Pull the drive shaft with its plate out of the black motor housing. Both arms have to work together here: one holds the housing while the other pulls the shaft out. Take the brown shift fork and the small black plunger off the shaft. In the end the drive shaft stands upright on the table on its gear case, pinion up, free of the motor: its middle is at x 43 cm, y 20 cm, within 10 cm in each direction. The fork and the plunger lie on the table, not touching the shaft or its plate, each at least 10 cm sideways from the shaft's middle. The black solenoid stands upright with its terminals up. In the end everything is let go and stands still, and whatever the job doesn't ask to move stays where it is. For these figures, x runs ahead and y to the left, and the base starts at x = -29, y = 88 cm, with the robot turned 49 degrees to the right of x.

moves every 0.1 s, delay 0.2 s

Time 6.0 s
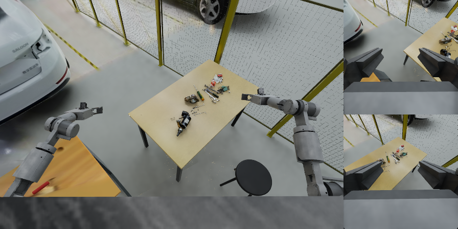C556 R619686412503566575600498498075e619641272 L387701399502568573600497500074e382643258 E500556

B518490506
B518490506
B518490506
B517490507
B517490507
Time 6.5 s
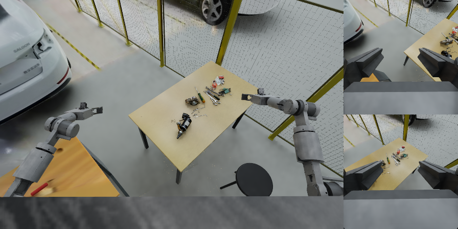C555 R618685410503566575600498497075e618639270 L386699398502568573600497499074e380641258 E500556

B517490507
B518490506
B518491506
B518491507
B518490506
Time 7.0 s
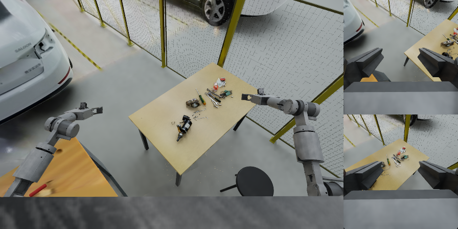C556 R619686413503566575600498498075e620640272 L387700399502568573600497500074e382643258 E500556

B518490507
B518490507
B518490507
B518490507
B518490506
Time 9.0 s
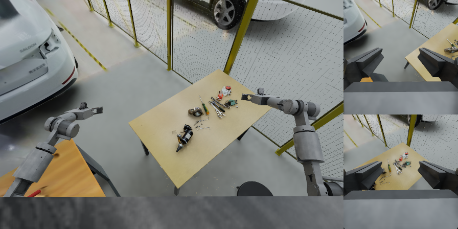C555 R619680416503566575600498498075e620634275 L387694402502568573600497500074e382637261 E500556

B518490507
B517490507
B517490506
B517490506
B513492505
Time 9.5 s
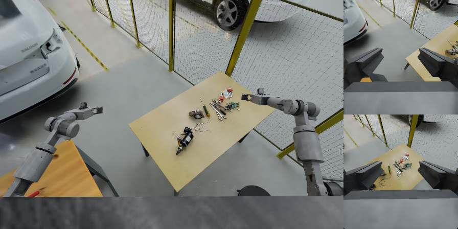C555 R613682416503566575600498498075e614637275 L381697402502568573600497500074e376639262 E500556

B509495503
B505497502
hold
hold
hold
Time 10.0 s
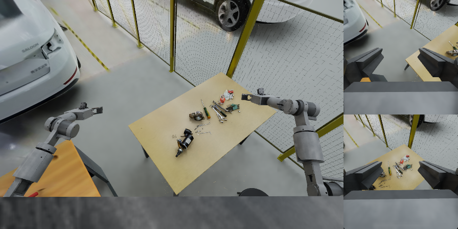C555 R615685410504566575600498496075e614639269 L383699400503568573600497498074e376641260 E500556

hold
R498505502502497500500 L502505500500500500492
R496510505503493501500 L505511500500500500492
R496511505504492502500 L506512500500500500494
R498506504503495501500 L504508500
R498508503502496501500 L504508500e495499500
R495510505503493501500 L505511500e495499501
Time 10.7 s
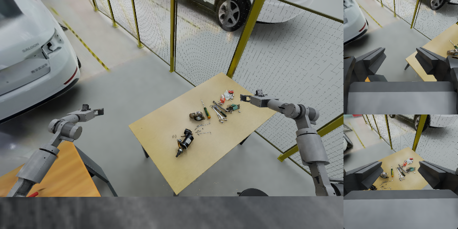C555 R613688412496563578600500505075e620638268 L384703400503568573600498498065e377641260 E500556

R495511506504492501500 L505512499
R498506504503496501500 L503507500
R498507504502496501500 L504507500
R495510505503493501500 L505511500
R496510506504492502500 L506513500
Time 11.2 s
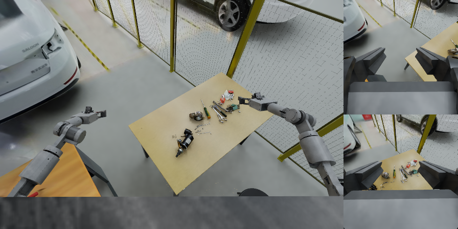C555 R611693414487559580599500516075e628636268 L386708400503568573600498498065e377641260 E500556

R498506504503495501500 L504508500e495499501
R498507504502496502500 L504507500e494499502
R495509506504493501500 L504511500
R496510507504494502500 L505512499
R496506504502497503500 L504507500
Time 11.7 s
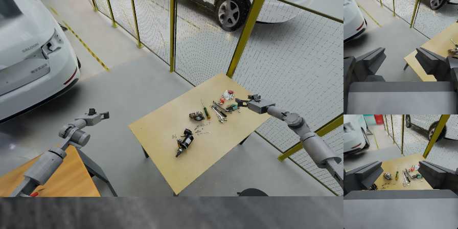C555 R609698417475553581596499529075e637633272 L389713400503568574600498498065e378641261 E500556

R496506504502496503500 L504508500
R495509505503493502500 L505511500
R495509507503494504500 L506512499e499499503
R495505505502496503500 L504507500e495499503
R495505505502496502500 L503507500
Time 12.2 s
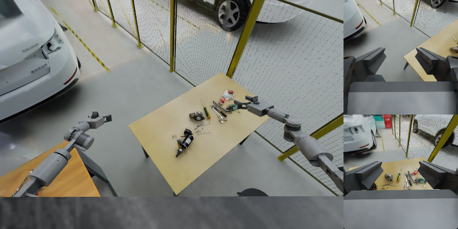C555 R607703419465548580591498540075e633633278 L392719400503568573600497499065e381641261 E500556

R495509506504493501500 L505511500
R494510507504493502500 L506513500
R495504506502496502500 L504507500
R495504506502495502500 L504507500
R495508506504493502500 L505511500e497509502
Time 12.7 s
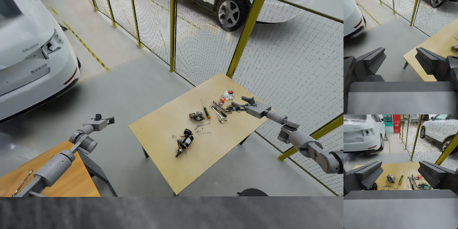C555 R604708421455543578586498550075e627629293 L393725399503568573600498498065e382642263 E500556

R494505510504493503500 L506512500e492519499
R495502509503495502500 L502510500
R497508506503495502500 L502511499
R495510504503495499500 L504514499
R497508504502495501500 L503509499
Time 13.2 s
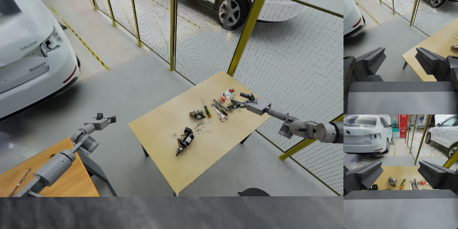C555 R605703422445537575580497560075e631617309 L400721395502568574600497499065e386641258 E500556

R498509504502496500500 L503510499
R499507504503495501500 L502508500e486523500
R499505502502496502500 L501505500e484520501
R498508504502495502500 L501509499
R495511504502496499500 L504514499
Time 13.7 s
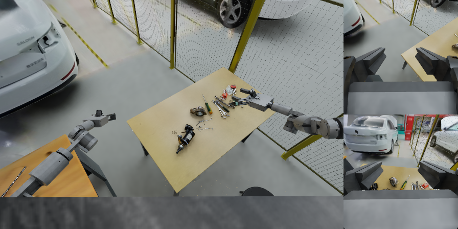C556 R602696424439534571574494567075e631616312 L400714396502568574600497500065e381642258 E500556

R497508504503495501500 L503510500
R497507503502496500500 L504509500
R498507504502495502500 L504508499
R499505502502496502500 L501505499e488523503
R498507503502496500500 L502508500e488524504
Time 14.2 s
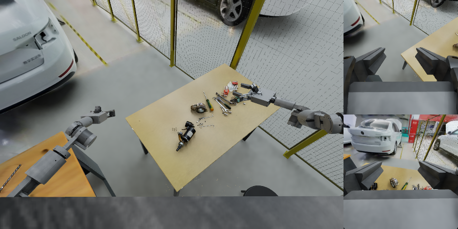C555 R605686434432531567568493573075e639611323 L406705400501568574600497501065e386640262 E500556

R498507503502496501500 L501508500
R498509503503494502500e499515511 L502509500
R496509504503496499500e498515511 L504511499
R498507504502495501500 L503507500
R499506504502495502500 L502507500
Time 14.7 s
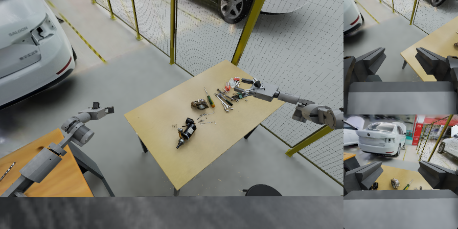C556 R601679430428528564564491576075e637609321 L404697398502568574600497500065e378641261 E500556

R498508503502497500500 L503509500
R498507503502496502500 L502507500
R499506503502495502500 L502506500
R498506503502496500500 L502508500e495525507
R499506503502496501500 L502505500e494525508
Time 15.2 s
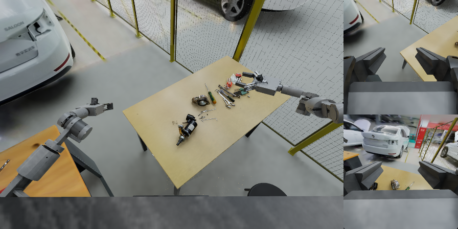C555 R592666436425525561560489579075e629603327 L398686404503568573600498499065e368638270 E500556

R499506503501496502500 L501505500
R499506503501496502500 L502507500
R498506503502496501500 L502507500
R499506502502496501500 L502505501
R499505502502497501500 L502505501
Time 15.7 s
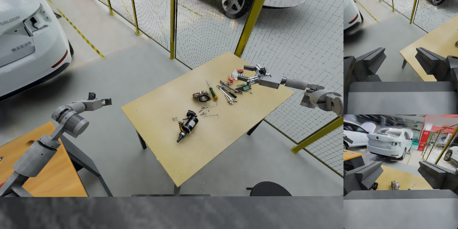C555 R593658435420522556554487583075e635601329 L402678399501568573600498500065e372640267 E500556

R499505503501497501500 L502506500
R499505502501497500500 L501505500
R499504502 L501505500
R499504502501498500500 L502505500
R498503501501497501500e504516503 L502504500e503522509
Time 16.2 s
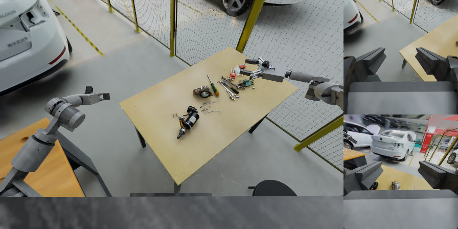C556 R594643431417520553551486585075e636591326 L404663395502568573600498500065e373634268 E500556

R499505502e504518502 L501505501
R499505502501498500500 L501505500
R499504501502497500500 L502505500
R499504502 L502505500
R499504502501498500500 L502505500
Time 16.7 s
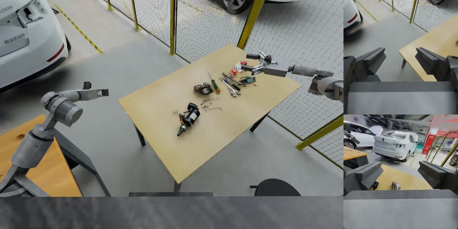C555 R596642436415519549546484587075e641595332 L407662398501568573600498501065e378641274 E500556

R498503501501497501500e501509504 L501503500e503516509
R499503501e501508502 L501503501e502511506
R501502501 L501502501
hold
hold
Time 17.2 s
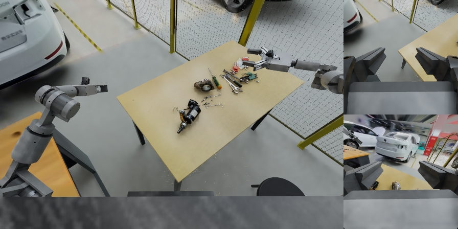C556 R598632435413518546544483588075e644587333 L411652396501568573600498501065e383635276 E500556

hold
L512506500500502500500e503501500
L545523499498507500500e512502500
L585543495497513499500e523502500
L619556485497518499500e532502499
L638562468497521499500e538501499
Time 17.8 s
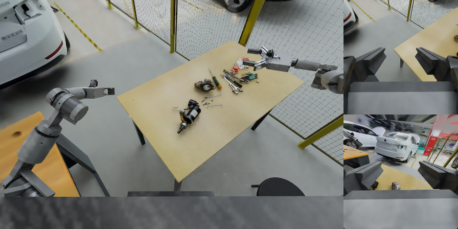C556 R598632435413518546544483588075e644586333 L425659396506569572600498493065e386636276 E500556

L642561452497523499500e541500498
L634555441498523499500e541498496
L613545439499521499500e536497496
L584533447499517499500e528497496
L549519466499510499500e518498498
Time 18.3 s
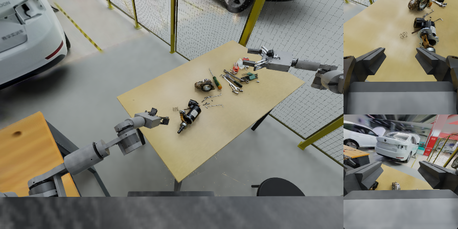C556 R598632435413518546544483588075e644586333 L497690373535572560589494455065e405636275 E500556

L518507487500503500500e507499499
L503502498
hold
hold
hold
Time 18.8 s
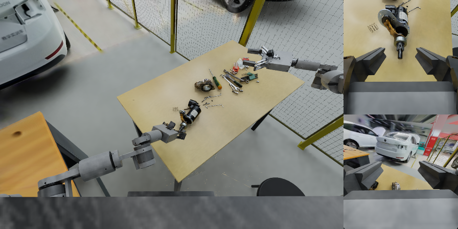C556 R598632435413518546544483588075e644586333 L515697362543572555583493444065e413635274 E500556

R497505499500499498500e499502500
R487517495500496493500e495505500
R475532489501491486500e491510499
R465546483502487479500e487514498
R459555478503483475500e486519495
R454562471505480472500e483519496
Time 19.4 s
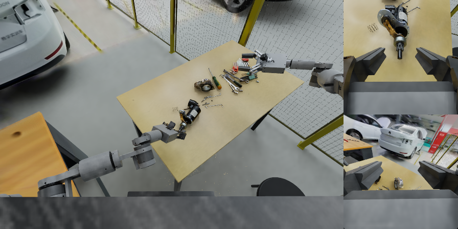C556 R591641432413531538532476592075e641589333 L515697362542572555583493444065e413635274 E500556

R452566466507477470500e481521494
R451563462509475471500e479520493
R452560461511475473500e479521492
R450553458512474476500e480519492
R454547458513474480500e482516492
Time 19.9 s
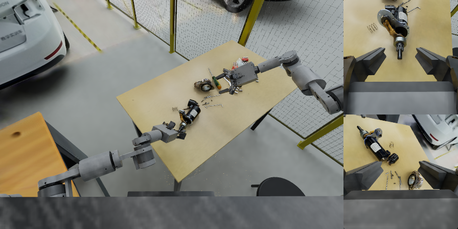C556 R566674415431571513476460589075e632599330 L515697362543572555583493445065e413635274 E500556

R457537460512476484500e484514493
R463529464510480488500e486511494
R471520473508484492500e489508495
R483512483505491496500e493505497
R494505494502497499500e497502499
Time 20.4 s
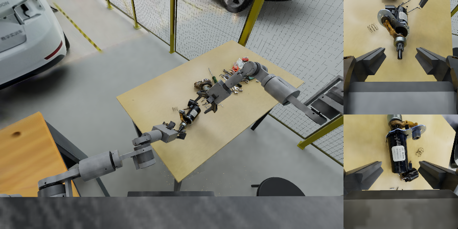C556 R544694394453588505430459559075e624607326 L515697362542572555583493445065e413635274 E500556

R499502499
hold
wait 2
R498505499 L502503504
R495510499 L505507508
R494511499 L507508509e498495521
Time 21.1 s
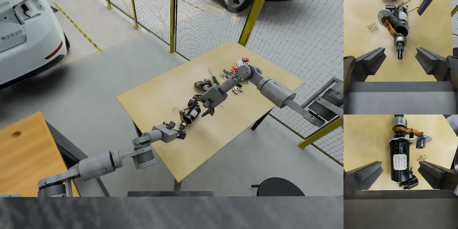C556 R541697391454589506426459553075e623609325 L515697362542572555583494445065e413634274 E500556

R493511499 L507507509500501500500e496494525
R493511499 L506506511
R494511499 L506507510501501500500
R494511500500499499500 L506507509e501494516
R494511500 L507508508e501493519
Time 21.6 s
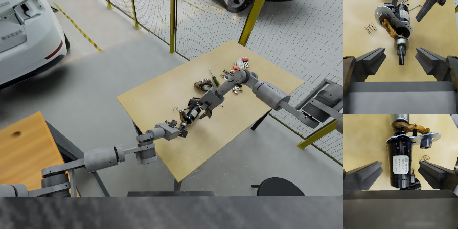C556 R538703391455589506426459553075e618610324 L517701367543572555582494444065e414632282 E500556

R493511500 L507508509
R494511501 L506508508
R494511501 L506509508
R494511500 L507509507e506493513
R496506499 L507509507e505492515
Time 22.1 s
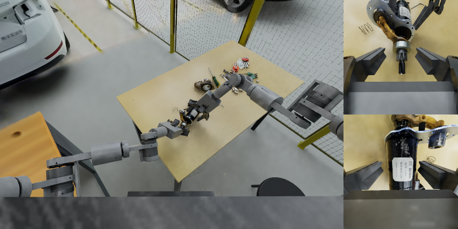C556 R535709391456589505425460553075e612610324 L521706371543572555582494443065e417629288 E500556

R498501500 L507508508
R499501500500500500460e495502498 L504504505500501500460
R500501500500500500460e496503497 L502500501500501499460
R499499501500500501460 L500500500500500499460
R499500499500500501460 L500501500500500500460
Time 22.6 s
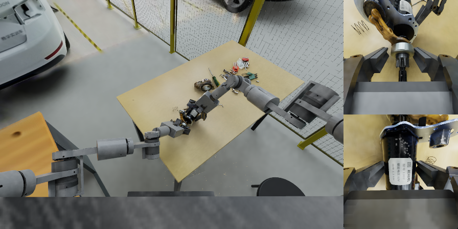C556 R534710391455589506425459553064e608610324 L523710374543572554582494443049e420626293 E500556

R500501500500500500460 L500501500500500500460
R501501500500500500460 L500500500500500500460
L497500496
L494499491
L493499490
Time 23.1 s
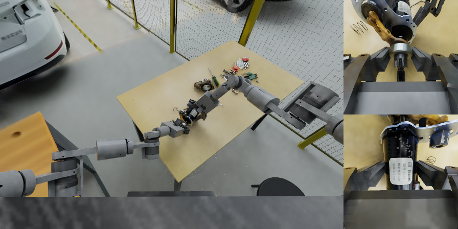C556 R534710391455589506425459553063e608611323 L523709374543572554582494443044e419626293 E500556

L493500490e486502504
L492500490e486501506
L492499491
L493497492
L494496492
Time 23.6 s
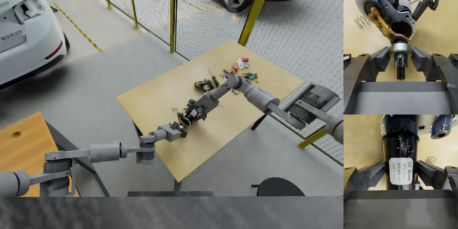C556 R534710391455589506425459552063e608611323 L519709369543572554582494443044e413627292 E500556

R500501500500500500514 L496493494
R500501500500500500512 L497490496e492498509
R502495500500500500511 L499488498e493496511
R503490500500500500506 L499488500
R504489500 L499488500
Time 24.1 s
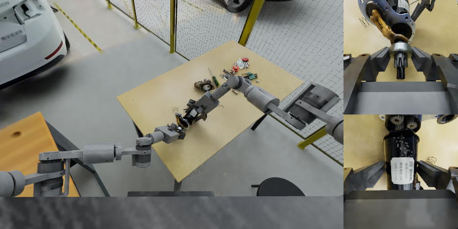C556 R534710391455589505426459553069e609611323 L516706365543572554582494443044e408628293 E500556

R505488500 L500487499
R505489500 L499487499
R505489500e505502498 L499488499
R505488500 L500488499e496496509
R504489500 L500488499e497495510
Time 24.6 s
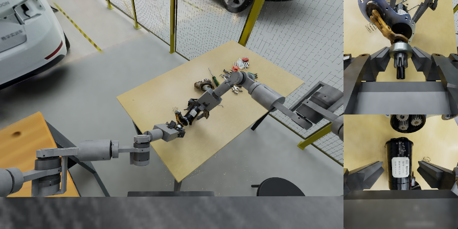C556 R536704391455589505426459553072e614611323 L515699364543572554582494443044e405627295 E500556

R503493500 L500492501
R502496500 L500498501
R502497500
R501497500
R501497500
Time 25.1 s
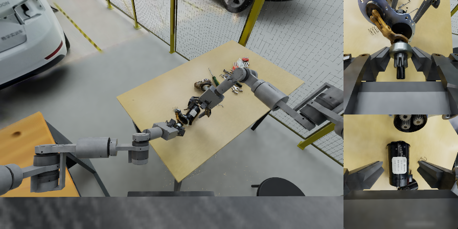C556 R537699391455589505426459553072e617611323 L515696364543572554582494444044e404626297 E500556

R501498500
R502498500
R501498500
Le499497506
Le499497506
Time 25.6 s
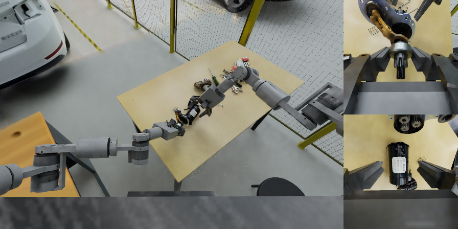C556 R538697390455589505426459553072e618611323 L515696364543572554582494443044e404626298 E500556

hold
hold
hold
hold
hold
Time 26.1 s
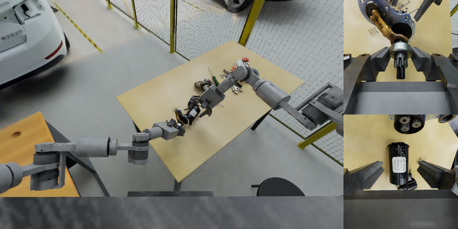C556 R538697390455589505426459553072e618611323 L515695364543572554582494443044e404625299 E500556

hold
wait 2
L498500503503506504490
L496499505506512508490
L496498507507514509490
L495498508507514509490
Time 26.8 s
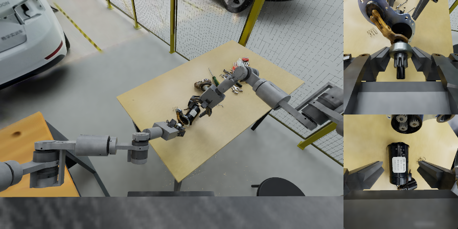C556 R538697390455589505426459553072e618611323 L516695364544572554578499438044e403624301 E500556

L495498507507514508490
L495498507507514508490
L495499507507514509490
L495499508507514508490
L495498508507514508490
